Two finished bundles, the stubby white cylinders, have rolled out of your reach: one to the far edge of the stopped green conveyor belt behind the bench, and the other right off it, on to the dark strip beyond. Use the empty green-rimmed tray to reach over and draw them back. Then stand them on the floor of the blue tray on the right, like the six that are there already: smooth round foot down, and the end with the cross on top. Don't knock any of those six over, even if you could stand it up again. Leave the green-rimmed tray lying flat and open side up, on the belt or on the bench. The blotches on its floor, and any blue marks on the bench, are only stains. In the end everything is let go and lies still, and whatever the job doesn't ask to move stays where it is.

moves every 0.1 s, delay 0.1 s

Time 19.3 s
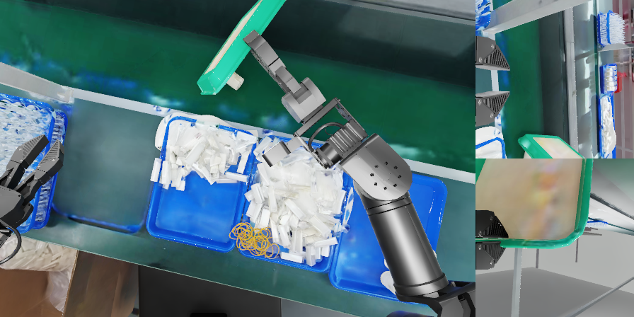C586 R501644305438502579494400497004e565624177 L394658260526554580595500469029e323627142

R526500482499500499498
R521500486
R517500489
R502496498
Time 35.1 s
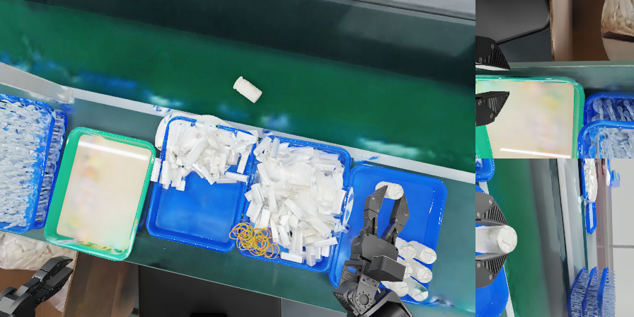C586 R582693230542537583589500454037e583608144 L380694184520591535520461590029e361625073

hold
hold
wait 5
R500507500
R500515500
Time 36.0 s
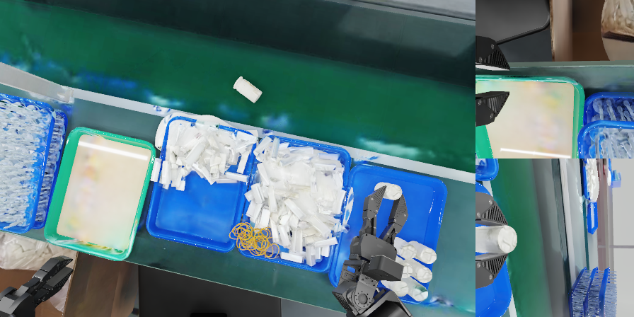C586 R582695230542537583589500454037e583610144 L380694184520591535520461590029e361625073

R500515499
R500512499
R500506500499500500527
R500503500499500500527
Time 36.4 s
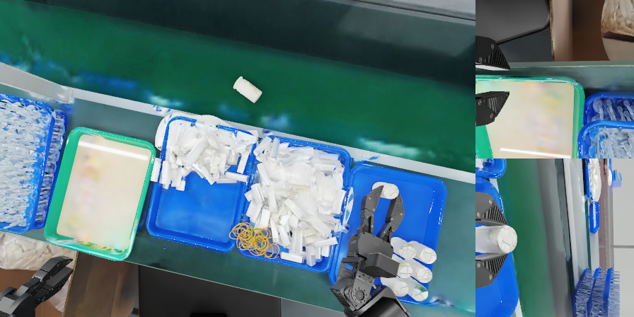C586 R582699230542537583589500454038e582613146 L380694184520591535520461590029e361625073

R499499500500500500522
R499496500500500500509
R497476497
R496457493
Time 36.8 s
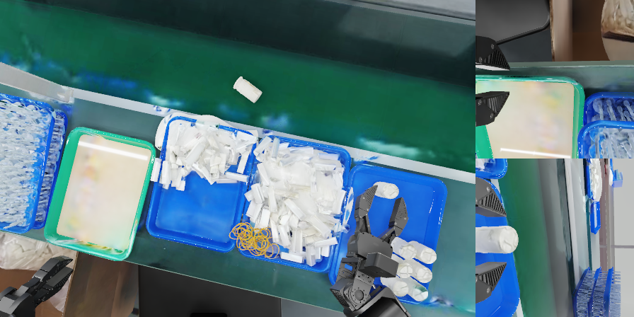C586 R581698229542538582589499455062e582612145 L380694184520591535520461590029e361625073

R488459502499504507500
R479472511498508514500
R464486525497511522500
R459496533496515526500
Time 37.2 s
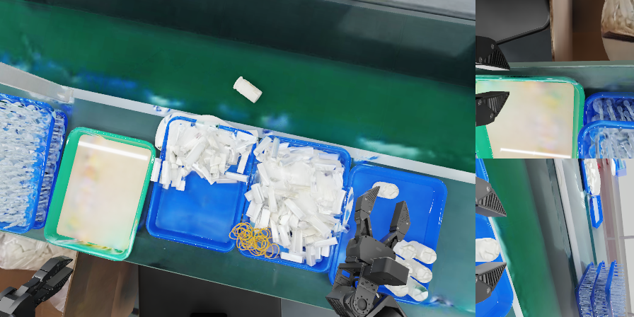C586 R575686231544549575582512444062e584603143 L380694184520591535520461590030e361625073

R452498539496515528500
R451498539496515528500
R452497539497515528500
R452497540497515528500
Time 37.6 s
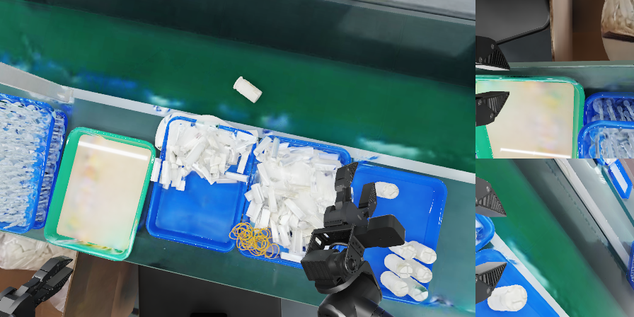C586 R558689245537570561556535425062e581610154 L380694184520591535520461590030e361625073

R455499539497516527500
R456499540497516527500e479526532
R456501538496516527500e477528529
R457504536495517528500
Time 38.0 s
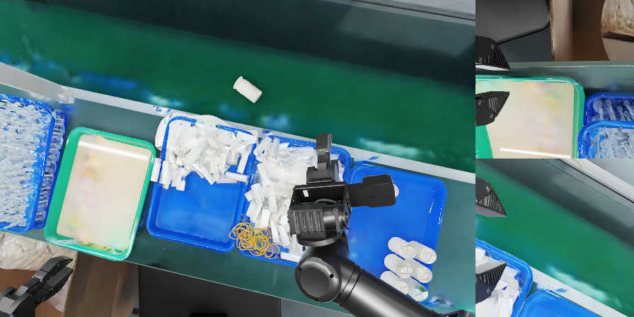C586 R542690258522584551525545414062e575617165 L380694184520591535520461590030e361625073

R457505536495517528500
R457504537496517528500
R457505537496517527500
R458507536495517527500
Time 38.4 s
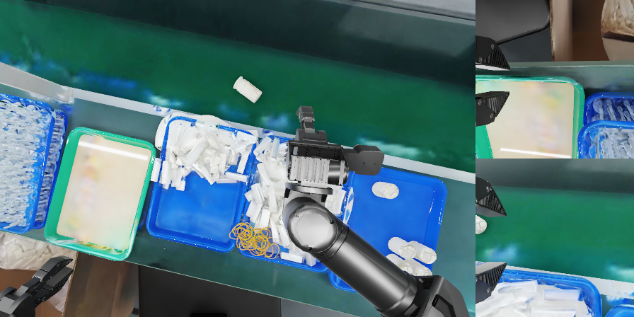C586 R525693272498591542486541410062e563627177 L380694184520591535520461590030e361625073

R457508536494517528500
R458507536494517528500e450531517
R459510534495516527500e446530514
R459515529494516527500
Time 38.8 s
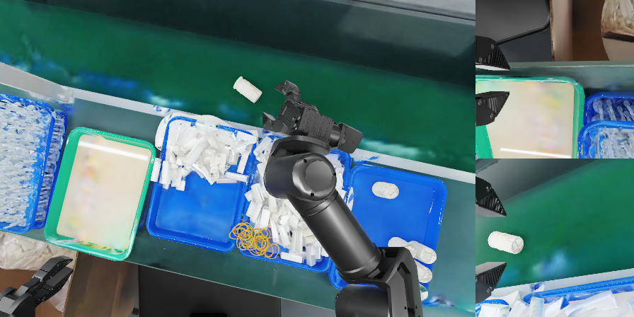C586 R507697288469587539449520416062e546637186 L380694184520591535520461590030e361625073

R476522518496510517500
R490526509499504507500
R499519502e485511497
R498507499e489508497
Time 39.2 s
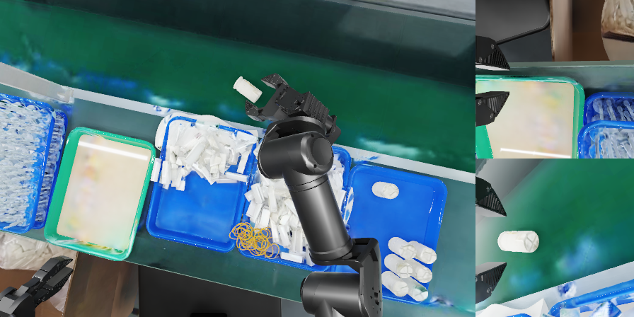C586 R501705293461583540440509421062e535642189 L380694184520591535520461590030e361625073

R497499501
R499498501
R499498501
R499498501
R499498501
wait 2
R498511503
R497524505
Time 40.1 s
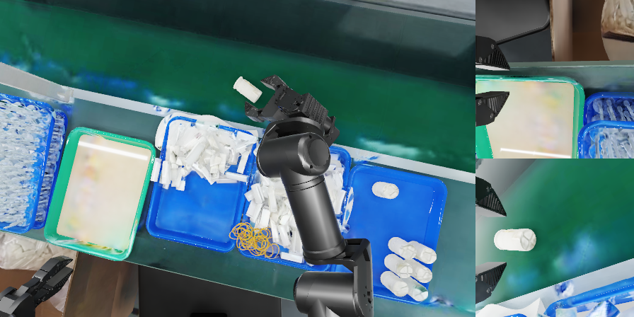C586 R500707294460582540440509421062e532644188 L380694184520591535520461590030e361625073

R496530504
R496527504
R496521504500501500492e483501504
R496518504500501500492e484500505
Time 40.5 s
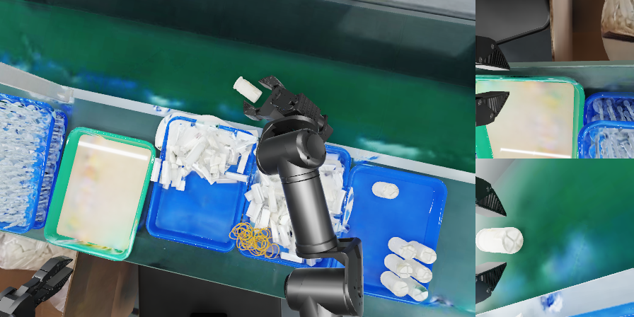C586 R499717295460583540440509421062e528644190 L380694184520591535520461590030e361625073

R496511501499500501461
R500505501499500500465
R500500501500500500474
R499500500500500500485
